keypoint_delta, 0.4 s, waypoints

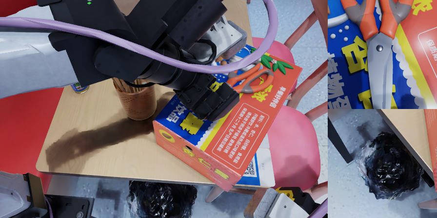R 113 383 15, -51 75 42, 63 -1 78, 94. L 62 339 255, 54 77 34, 55 -2 -83, 94. Camera 581, -4 86 51, 100 5 0

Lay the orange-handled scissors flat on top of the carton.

R500500500503500503498500496 L492490497502499505501496504
